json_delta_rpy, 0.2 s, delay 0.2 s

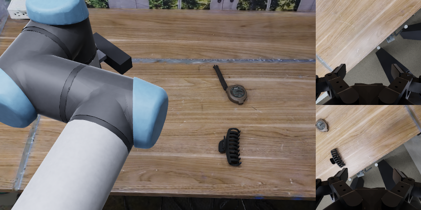R 347 -230 311, 8 -5 -100, -57 -82 -1, 85. L 338 264 289, 0 -3 -100, -68 -73 2, 85. Camera -35 134 869, 58 1 -81, 1 -100 0

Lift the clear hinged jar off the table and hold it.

{"right": {"position": {"x": 26.7, "y": 42.4, "z": -13.2}, "rotation": {"roll": -1.8, "pitch": -6.7, "yaw": 13.2}}, "left": {"position": {"x": 34.3, "y": 42.1, "z": -20.8}, "rotation": {"roll": -4.8, "pitch": -4.2, "yaw": -4.7}}}
